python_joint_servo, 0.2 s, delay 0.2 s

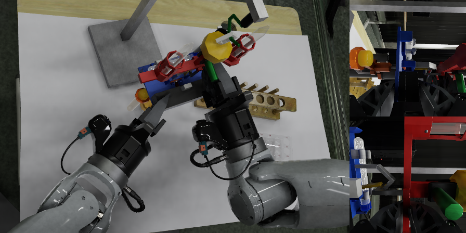R joints -28 -30 -37 -119 4 45 -67, 407 -148 283, 96 29 0, 0 0 100, 8. L joints 93 -59 -35 -100 -108 -12 -16, 351 -79 214, 73 -68 -1, 1 0 100, 26. Camera 149 203 924, 22 -38 -90, -10 -93 37
right.servo_j([-0.492, -0.527, -0.643, -2.079, 0.072, 0.785, -1.161])
right.gripper.move(0.008)
left.servo_j([1.620, -1.033, -0.612, -1.749, -1.879, -0.207, -0.284])
left.gripper.move(0.026)

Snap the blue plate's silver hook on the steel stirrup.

right.servo_j([-0.492, -0.525, -0.643, -2.079, 0.072, 0.787, -1.162])
right.gripper.move(0.000)
left.servo_j([1.597, -1.080, -0.597, -1.719, -1.865, -0.214, -0.265])
left.gripper.move(0.000)
